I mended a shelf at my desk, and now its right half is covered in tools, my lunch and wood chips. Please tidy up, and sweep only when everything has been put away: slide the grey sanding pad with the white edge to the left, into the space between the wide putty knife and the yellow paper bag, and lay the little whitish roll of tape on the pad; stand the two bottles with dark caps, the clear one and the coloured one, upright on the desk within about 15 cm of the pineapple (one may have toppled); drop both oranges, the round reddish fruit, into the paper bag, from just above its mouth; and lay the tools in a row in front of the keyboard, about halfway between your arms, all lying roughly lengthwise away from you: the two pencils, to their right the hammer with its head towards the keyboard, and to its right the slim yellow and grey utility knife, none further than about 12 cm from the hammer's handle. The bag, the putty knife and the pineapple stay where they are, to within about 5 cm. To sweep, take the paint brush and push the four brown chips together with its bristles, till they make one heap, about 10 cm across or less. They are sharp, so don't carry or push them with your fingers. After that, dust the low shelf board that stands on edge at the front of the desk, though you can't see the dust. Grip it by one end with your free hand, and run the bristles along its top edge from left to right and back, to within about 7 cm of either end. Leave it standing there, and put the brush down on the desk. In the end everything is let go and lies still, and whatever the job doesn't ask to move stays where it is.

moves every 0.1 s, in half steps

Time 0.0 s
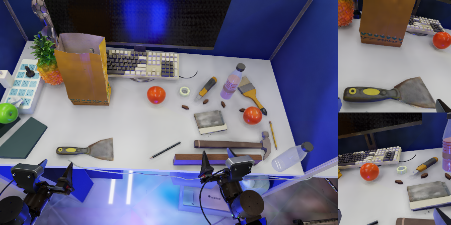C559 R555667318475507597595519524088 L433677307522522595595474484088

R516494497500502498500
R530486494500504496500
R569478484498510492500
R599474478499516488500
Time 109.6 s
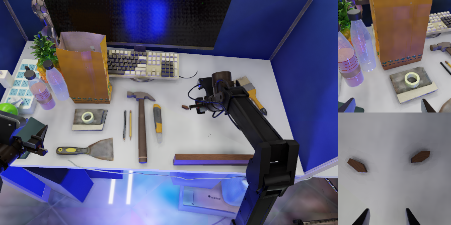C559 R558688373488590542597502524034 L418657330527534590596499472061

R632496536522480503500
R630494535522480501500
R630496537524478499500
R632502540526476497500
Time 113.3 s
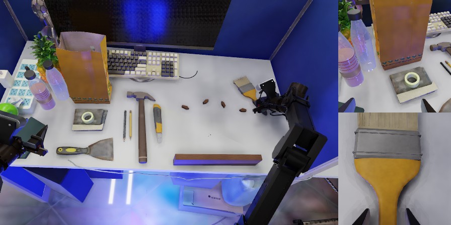C559 R620704395474574562589492546034 L418657330527534590596499472061

R497518510494502504500
R504508506
R506502502498502500466
R504502500498502500466
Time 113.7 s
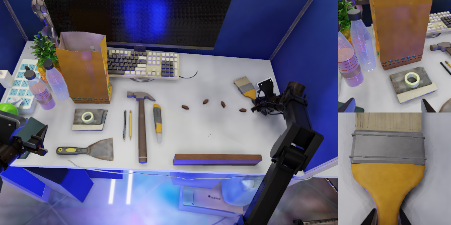C559 R619705396473574561589494546021 L418657330527534590596499472061

R504502496498502500480
R504502496498502500480
R504502496498502500480
R500486498
R498468498
R489444487486518503490
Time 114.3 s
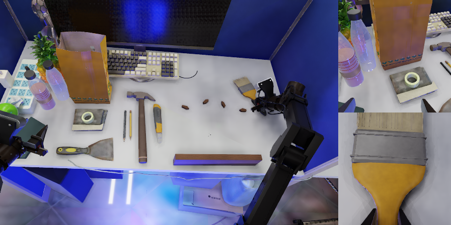C559 R619705396473575560589496546021 L418657330527534590596499472061

R481422481476534507490
R472418466463550508490
R459432452455558511490
R456452433449564511490
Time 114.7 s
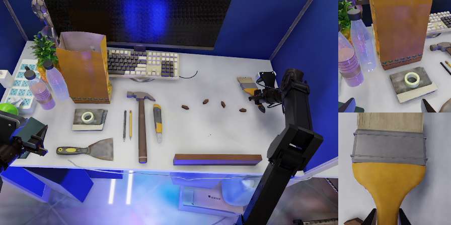C559 R612693389484587546598509517021 L418657330527534590596499472061

R458458427447566509490
R458452425450568503490
R460448424452570497490
R462456426454568491490
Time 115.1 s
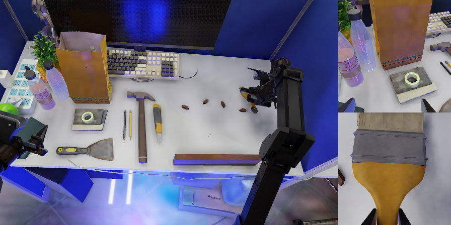C559 R603685377496598521596509474021 L418657330527534590596499472061

R468466430457564490490
R479492447466548492490
R492508459474534493490
R507504478486518491490
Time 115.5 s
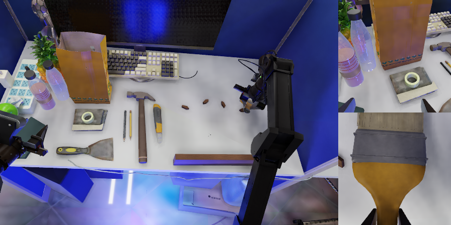C559 R597683370502600504587500450021 L418657330527534590596499472061

R513496489494510492490
R508494492496504494490
R508494494
R508494492
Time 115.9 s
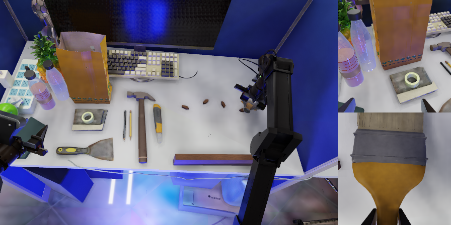C559 R597683370503600503585498448021 L418657330527534590596499472061

R508496492
R508496492
R508496492
R508496492
R508496494
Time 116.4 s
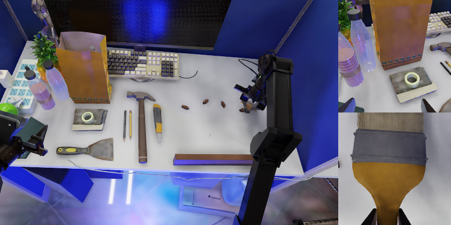C559 R597683370503600502585498448021 L418657330527534590596499472061

R508494494
R508494494
R510494495
R510494495
R508494494
R508494494
R508494494
R508494494
R508494494
R510494495
R510494495
R508492494
R508494494
R508494494
R508494494
R510502495
R512512493
R512514493
R514506497502500494490
